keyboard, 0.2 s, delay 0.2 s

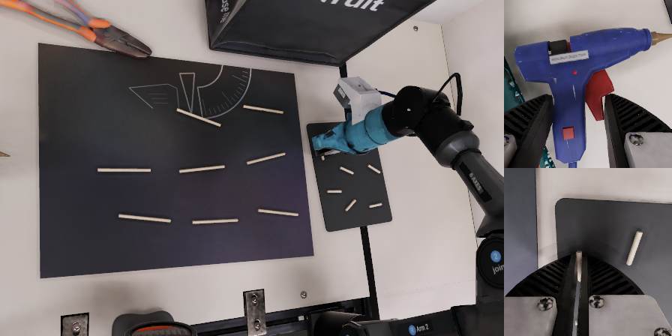R 490 703 219, 0 100 -1, 97 1 25, 3. L -126 660 104, 10 95 30, 95 -1 -30, 45. Camera 720, 42 88 21, 90 -43 0

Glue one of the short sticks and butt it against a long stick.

R> r15 s1 x3 L> x45
